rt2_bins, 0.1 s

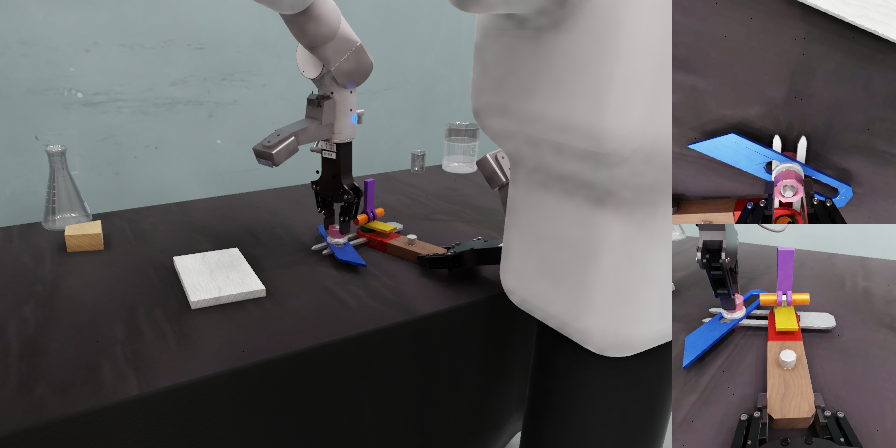R 352 -71 13, 90 28 -34, 30 -96 0, 42. L 467 40 43, 2 -2 -100, 95 31 1, 28. Camera -321 454 366, 83 -44 -34, -46 -89 0

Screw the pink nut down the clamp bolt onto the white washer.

0 128 128 128 128 128 128 255 128 128 128 127 128 108 255
